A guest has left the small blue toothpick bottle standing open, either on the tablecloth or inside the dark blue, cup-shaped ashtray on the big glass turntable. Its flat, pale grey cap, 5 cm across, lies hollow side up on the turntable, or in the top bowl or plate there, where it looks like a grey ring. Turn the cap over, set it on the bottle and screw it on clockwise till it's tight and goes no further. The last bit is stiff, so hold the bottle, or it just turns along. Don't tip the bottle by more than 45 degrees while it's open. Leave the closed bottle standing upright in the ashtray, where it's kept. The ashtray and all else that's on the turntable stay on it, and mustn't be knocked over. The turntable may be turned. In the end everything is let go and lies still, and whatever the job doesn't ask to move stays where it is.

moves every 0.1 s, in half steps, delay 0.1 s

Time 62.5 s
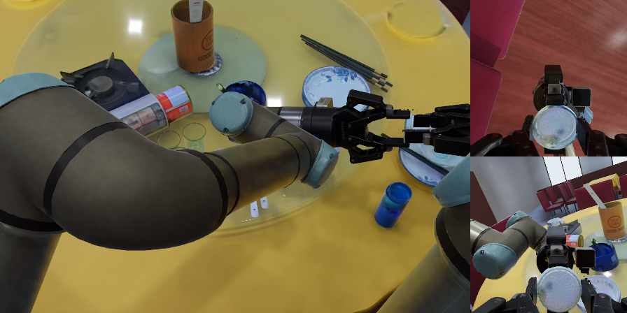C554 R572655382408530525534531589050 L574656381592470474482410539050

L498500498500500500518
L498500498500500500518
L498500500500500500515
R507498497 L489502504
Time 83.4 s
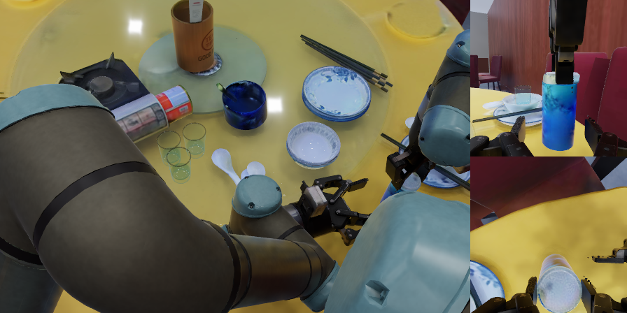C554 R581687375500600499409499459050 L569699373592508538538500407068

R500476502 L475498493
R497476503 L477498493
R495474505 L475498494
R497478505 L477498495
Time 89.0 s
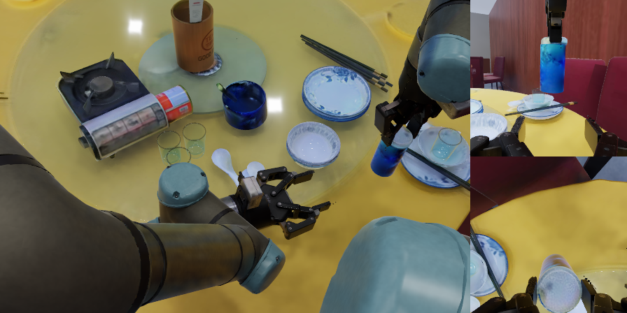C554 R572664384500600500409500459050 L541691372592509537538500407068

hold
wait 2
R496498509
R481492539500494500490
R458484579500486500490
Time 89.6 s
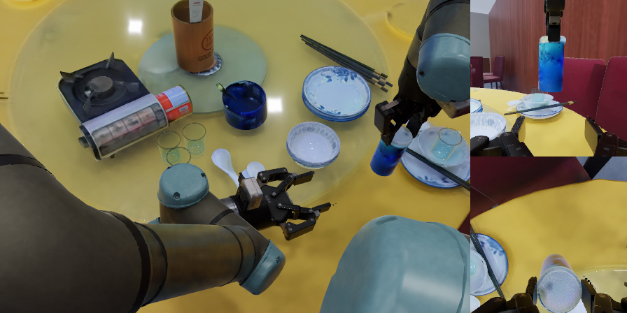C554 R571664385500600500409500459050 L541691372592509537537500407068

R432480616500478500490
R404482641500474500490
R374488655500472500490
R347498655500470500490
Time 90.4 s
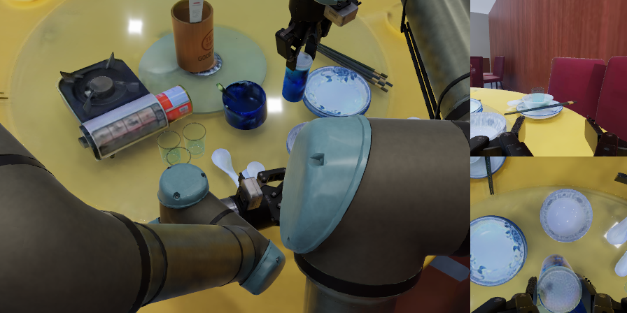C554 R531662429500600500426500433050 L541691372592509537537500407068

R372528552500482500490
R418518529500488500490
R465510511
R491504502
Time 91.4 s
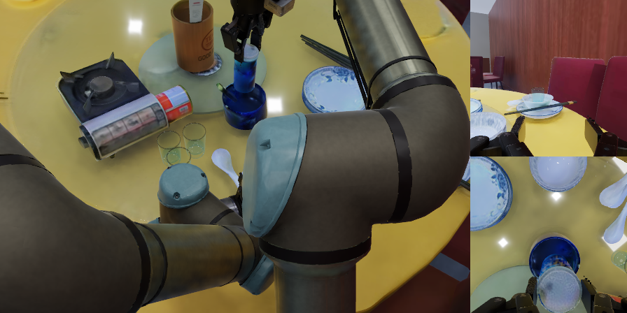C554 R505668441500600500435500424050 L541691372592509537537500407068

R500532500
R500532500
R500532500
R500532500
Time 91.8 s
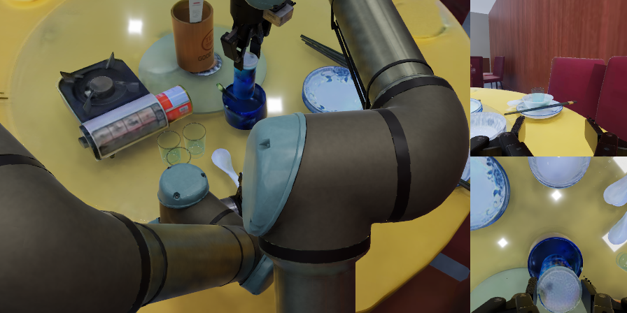C554 R505673442500600500435500424050 L541691372592509537537500407068

R500532500
R500534498
R500534500
R500534500
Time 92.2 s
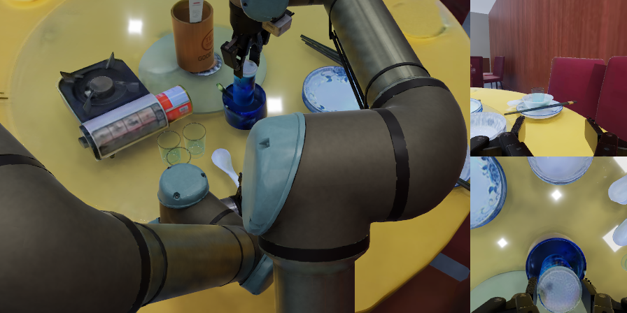C554 R505679442500600500435500424050 L541691372592509537537500407068

R500532500
R500532498
R500532498
R500524500
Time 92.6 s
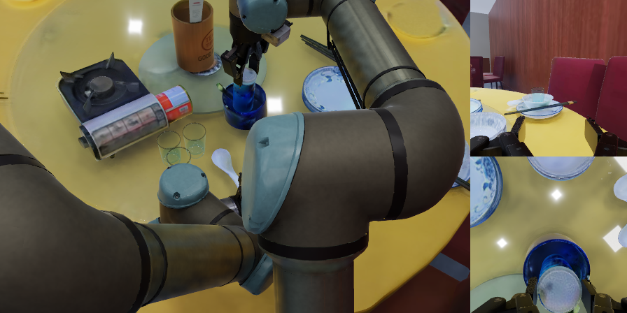C554 R505685442500600500435500424050 L541691372592509537537500407068

R500516500
R500510500
R500510498
R500512498
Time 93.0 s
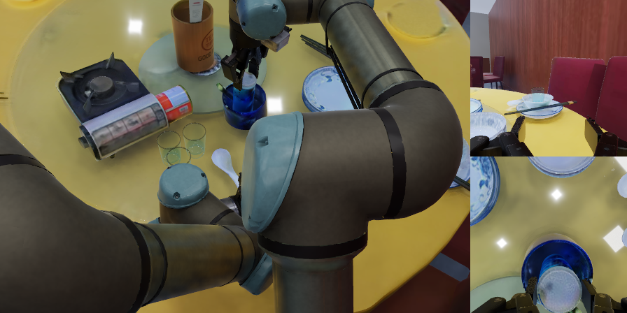C554 R505688442500600500435500424050 L541691372592509537537500407068

R500512498
R500506500500500500520
R500504500498500500520
R500502500498500500520
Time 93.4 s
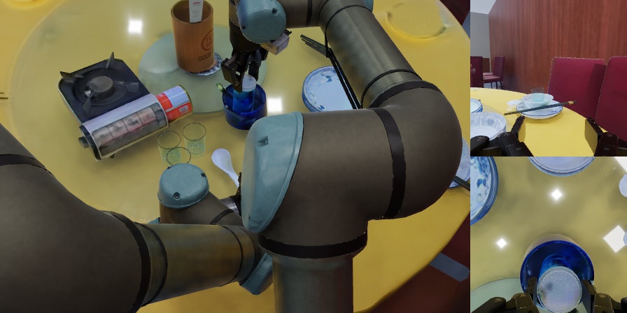C554 R505689441500600500435500424052 L541691372592509537537500407068

R500500500500500500515
R500488500
R500476498
R500462500
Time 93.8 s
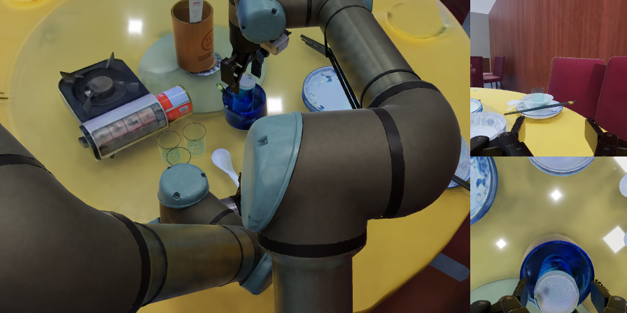C554 R505689441500600500435500424070 L541691372592509537537500407068

R500460500
R500460502
R500462500
R500462500
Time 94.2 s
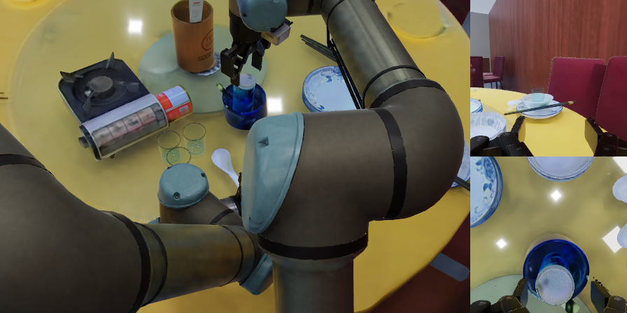C554 R505683442500600500435500424070 L541691372592509537537500407068

R500462500
R500460500
R500460500
R500474500
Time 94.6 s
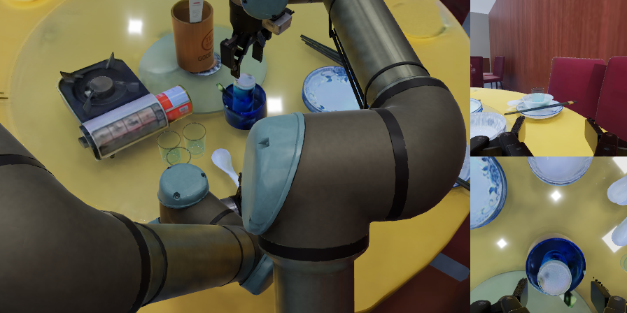C554 R505678442500600500435500424070 L541691372592509537537500407068

R500486500
R500494500
R500494500
hold
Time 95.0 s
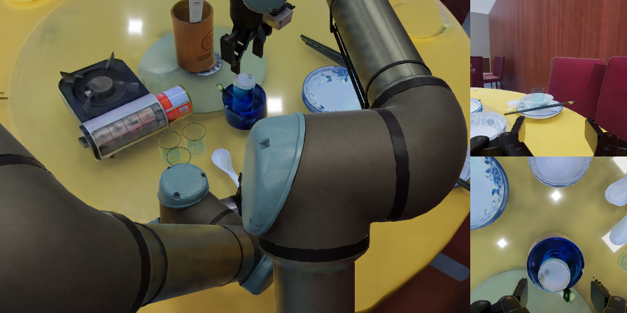C554 R505675442500600500435500424070 L541691372592509537537500407068

hold
hold
hold
hold
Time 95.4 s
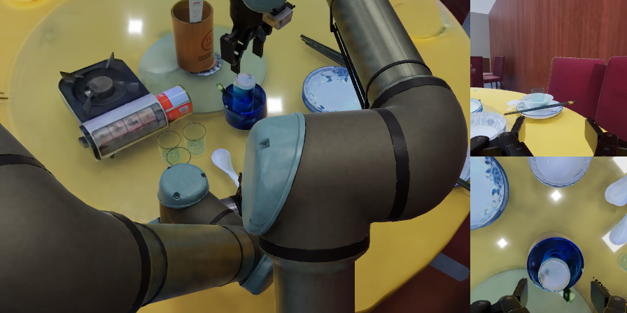C554 R505674442500600500435500424070 L541691372592509537537500407068

hold
hold
hold
hold
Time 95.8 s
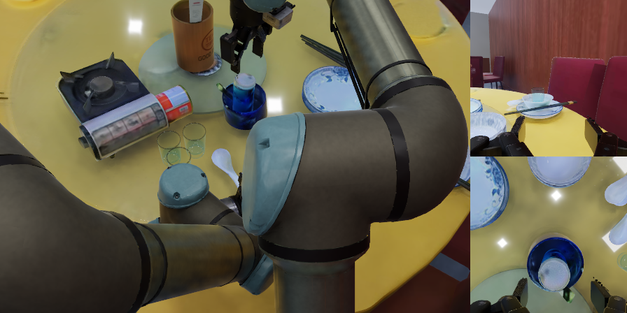C554 R505674442500600500435500424070 L541691372592509537537500407068

hold
hold
hold
hold
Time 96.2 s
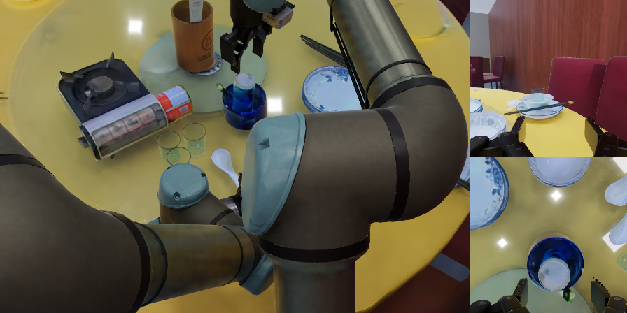C554 R505674442500600500435500424070 L541691372592509537537500407068

done
